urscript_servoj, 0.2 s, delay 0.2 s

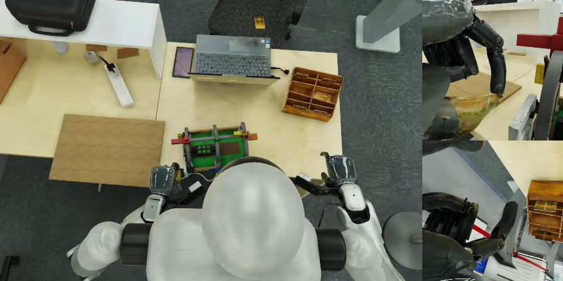R joints 21 -36 -4 -129 57 13 15, 289 -341 189, 42 5 -91, 90 11 42, 58, tips 24 99 131, 18 162 138, 2 107 74, -19 110 78, -39 109 74. L joints 2 28 -48 -104 -70 28 39, 279 174 128, 52 -27 -81, -85 -27 -45, 2, tips 56 -120 108, 53 -130 124, 28 -105 67, 7 -114 72, -12 -119 68. Camera -21 46 1323, 33 1 -94, 3 -100 0
servoj([0.3663, -0.6305, -0.0711, -2.2589, 0.9898, 0.2195, 0.2539]) # right
rq_move(94) # right
set_thumb([0.024, 0.099, 0.131]) # right
set_index([0.018, 0.162, 0.138]) # right
set_middle([0.002, 0.107, 0.074]) # right
set_ring([-0.019, 0.110, 0.078]) # right
set_little([-0.039, 0.109, 0.074]) # right
servoj([0.0270, 0.4940, -0.8433, -1.8156, -1.2162, 0.4957, 0.6825]) # left
rq_move(249) # left
set_thumb([0.056, -0.120, 0.108]) # left
set_index([0.053, -0.130, 0.124]) # left
set_middle([0.028, -0.105, 0.067]) # left
set_ring([0.007, -0.114, 0.072]) # left
set_little([-0.012, -0.119, 0.068]) # left

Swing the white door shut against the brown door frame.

rq_move(89) # right
servoj([0.0707, 0.2770, -0.7955, -1.6396, -1.4234, 0.5380, 0.6184]) # left
rq_move(248) # left
